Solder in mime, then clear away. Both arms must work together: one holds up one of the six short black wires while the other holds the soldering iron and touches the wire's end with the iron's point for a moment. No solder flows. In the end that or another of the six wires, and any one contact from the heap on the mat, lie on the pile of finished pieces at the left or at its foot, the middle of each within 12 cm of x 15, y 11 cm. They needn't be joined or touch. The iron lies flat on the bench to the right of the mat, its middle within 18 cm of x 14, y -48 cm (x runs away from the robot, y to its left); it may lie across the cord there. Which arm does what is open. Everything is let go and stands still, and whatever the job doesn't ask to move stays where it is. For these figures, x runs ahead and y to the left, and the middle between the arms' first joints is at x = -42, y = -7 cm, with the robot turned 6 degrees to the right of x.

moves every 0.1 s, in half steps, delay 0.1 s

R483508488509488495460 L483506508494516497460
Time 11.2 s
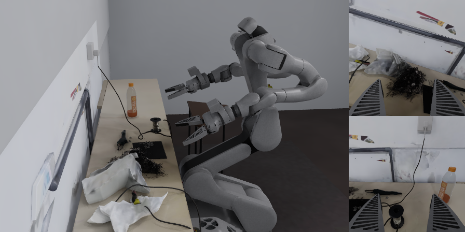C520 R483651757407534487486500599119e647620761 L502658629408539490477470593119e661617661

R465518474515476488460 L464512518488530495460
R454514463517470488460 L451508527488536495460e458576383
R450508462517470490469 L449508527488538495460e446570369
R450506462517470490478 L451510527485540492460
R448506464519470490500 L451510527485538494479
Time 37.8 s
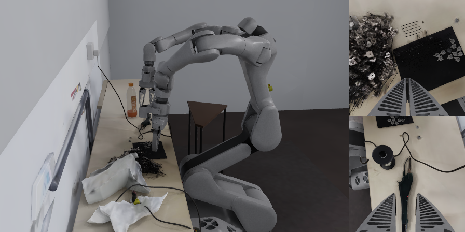C520 R456681775494597478400495506049e539585827 L473693658489599504520499598004e525550612

L506514464
L503510472
L502514482
L501518488
L501518490
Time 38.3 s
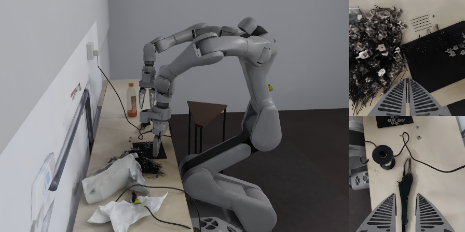C520 R456681775494597478400495506049e539585827 L474696653489599504520499598004e527552608

L499516492
L497514492
L497514492
L497514492
L497514492
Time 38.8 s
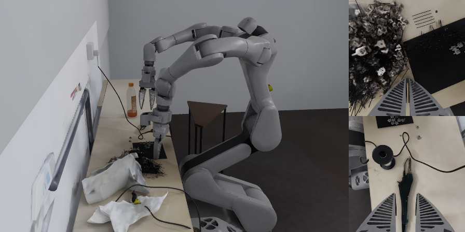C520 R456681775494597478400495506049e539585827 L474699652489599504520499598004e527553608

L497510494
L496506496
L494504495
L494504495
L498502496
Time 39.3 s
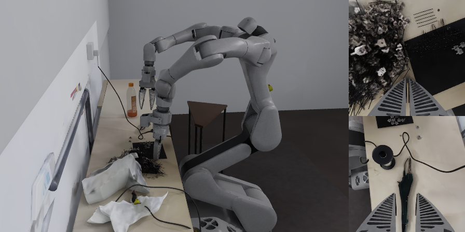C520 R456681775494597478400495506049e539585827 L474700651489599504520499598004e526554608

hold
hold
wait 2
L500500500500500500514
L500500500500500500512
L500500500500500500509
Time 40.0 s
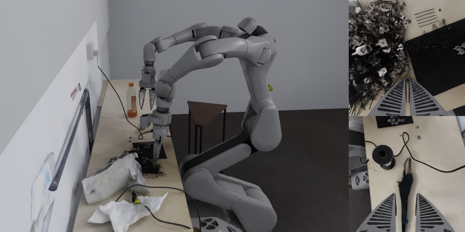C520 R456681775494597478400495506049e539585827 L474700651489599504520499598014e527553607

hold
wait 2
L500468500
L500434500
L507418495
L511418489
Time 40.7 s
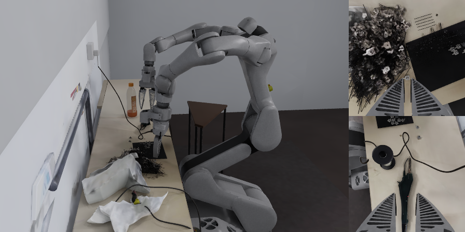C520 R456681775494597478400495506049e539585827 L475690650489599503519499598015e530549606

L516420484e548466467
L520420480e550468467
L513452489
L502482496
L504498498
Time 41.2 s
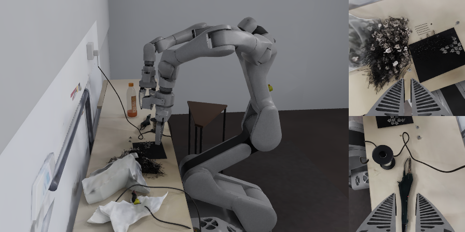C520 R456681775494597478400495506049e539585827 L477676647488599504520499598015e538542601

L506500499
L506500499
L504500500
hold
hold
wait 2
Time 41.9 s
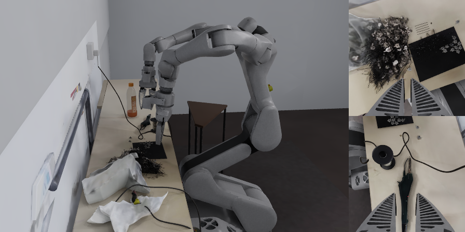C520 R456681775494597478400495506049e539585827 L478676647489599504520499598015e538542601

hold
hold
hold
hold
hold
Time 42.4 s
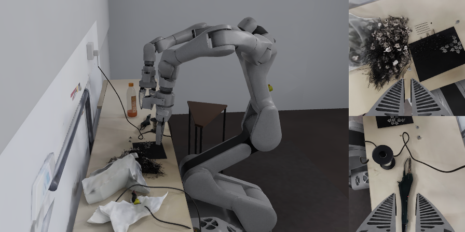C520 R456681775494597478400495506049e539585827 L478676647489599504520499598015e538542601

hold
hold
hold
hold
hold
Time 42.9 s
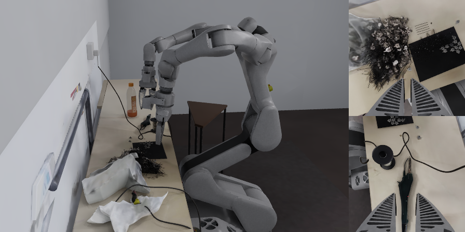C520 R456681775494597478400495506049e539585827 L478676647489599504520499598015e538542601

done
